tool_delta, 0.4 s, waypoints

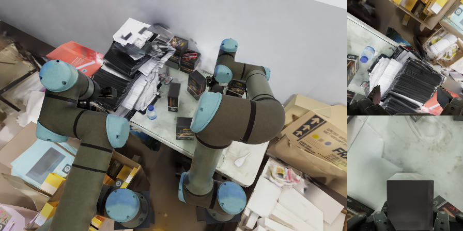R 246 908 707, 0 100 0, -100 0 -1, 60. L -284 632 457, -4 89 45, -100 -2 -7, 87. Camera 1041, 0 86 51, 100 0 0

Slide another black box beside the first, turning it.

R457488500500500447499
